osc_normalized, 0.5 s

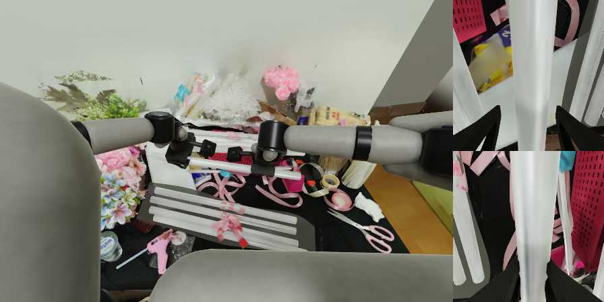R 488 -36 145, 25 0 -97, 96 -14 24, 20. L 523 216 158, 20 1 -98, -97 14 -19, 53. Base. Camera 63 59 671, 70 3 -71, 3 -100 -1

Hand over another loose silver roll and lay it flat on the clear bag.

[0.000, -0.017, 0.000, -0.003, -0.001, -0.004, 1.00, 0.004, 0.000, -0.030, -0.002, 0.001, 0.000, -0.22, 0.000, 0.000, 0.000]
